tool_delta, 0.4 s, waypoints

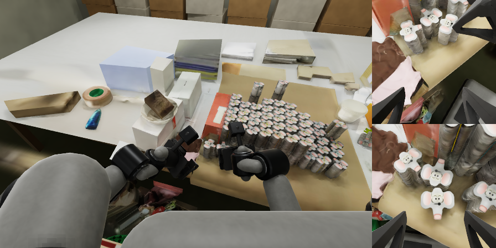R 151 541 367, -10 77 63, 99 1 15, 66. L 8 523 339, 59 70 39, 56 -1 -83, 67. Base. Camera 645, 0 72 69, 100 1 0

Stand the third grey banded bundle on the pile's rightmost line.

R479505560497500498501 L500500500500500500501 B500500500
